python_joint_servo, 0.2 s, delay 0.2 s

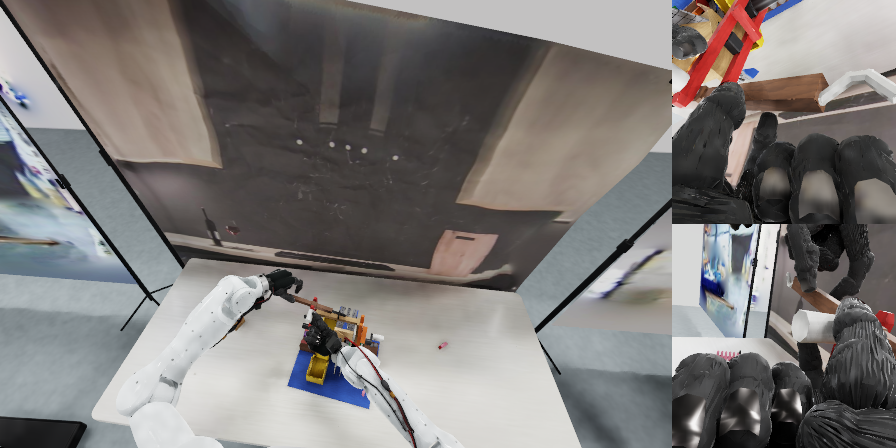R joints -71 -65 45 -110 113 8 -35, 472 65 303, 78 38 50, -11 -71 70, 27, tips -6 -122 184, -10 -166 183, -4 -125 121, 9 -127 111, 20 -126 101. L joints 34 -41 -43 -96 13 -2 -43, 528 120 327, -21 -62 -75, 97 -20 -11, 23, tips 4 124 185, -2 165 183, 1 125 124, 13 124 111, 23 124 101. Camera -57 -39 1274, 71 3 -71, 5 -100 1
right.servo_j([-1.235, -1.127, 0.790, -1.911, 1.965, 0.134, -0.617])
right.gripper.move(0.027)
right.move_thumb(-0.006, -0.122, 0.184)
right.move_index(-0.010, -0.166, 0.183)
right.move_middle(-0.004, -0.125, 0.121)
right.move_ring(0.009, -0.127, 0.111)
right.move_little(0.020, -0.126, 0.101)
left.servo_j([0.589, -0.716, -0.746, -1.674, 0.232, -0.033, -0.747])
left.gripper.move(0.023)
left.move_thumb(0.004, 0.124, 0.185)
left.move_index(-0.002, 0.165, 0.183)
left.move_middle(0.001, 0.125, 0.124)
left.move_ring(0.013, 0.124, 0.111)
left.move_little(0.023, 0.124, 0.101)

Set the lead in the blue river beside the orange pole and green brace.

right.servo_j([-1.371, -1.009, 0.795, -2.052, 1.937, 0.091, -0.571])
right.gripper.move(0.031)
right.move_thumb(-0.005, -0.122, 0.184)
right.move_index(-0.009, -0.165, 0.183)
right.move_little(0.020, -0.126, 0.100)
left.servo_j([0.500, -0.697, -0.791, -1.604, 0.165, -0.096, -0.844])
left.gripper.move(0.026)
left.move_thumb(0.004, 0.124, 0.184)
left.move_index(-0.001, 0.164, 0.183)
